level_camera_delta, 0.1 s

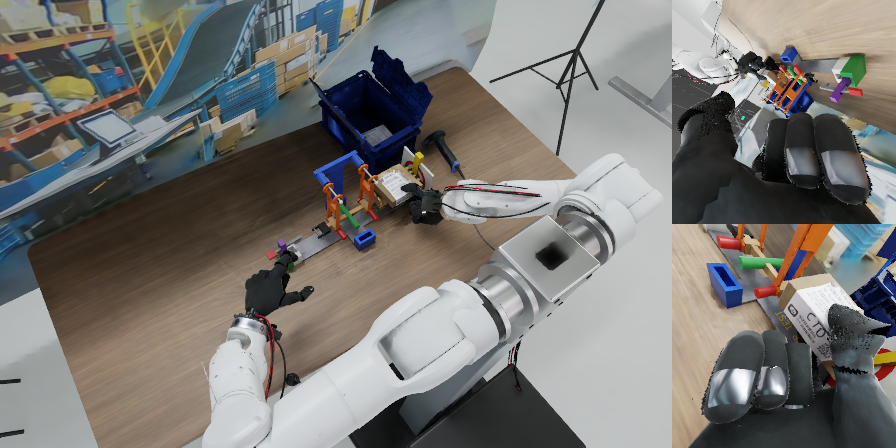R 190 1087 782, -76 -1 65, 4 -100 4, 24, tips -12 -121 190, -10 -164 191, -19 -128 102, 4 -122 105, 16 -120 95. L -85 970 463, 84 33 44, -44 -8 90, 64, tips -37 96 196, -36 178 201, -21 118 118, -1 114 120, 10 115 110. Camera 1187, 0 85 53, 100 0 0

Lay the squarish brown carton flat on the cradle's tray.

R501512499499500500489t500500500i500500500r500500500 L500500500500500500502t500500500i500500500r500500500l500500500
